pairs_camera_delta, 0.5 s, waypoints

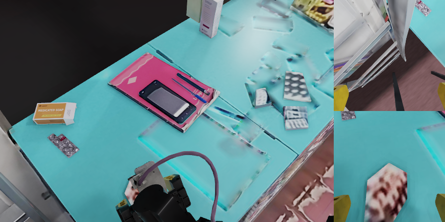R -46 182 670, -39 -20 90, 87 -41 28, 90. L -397 98 419, -2 21 98, 100 -5 3, 94. Camera 698, 0 -61 -79

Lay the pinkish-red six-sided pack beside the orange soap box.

R: position x=-15 y=+18 z=+41 rotation rx=+1.5 ry=-1.6 rz=+2.0 grip=+1 | L: position x=+0 y=+0 z=+0
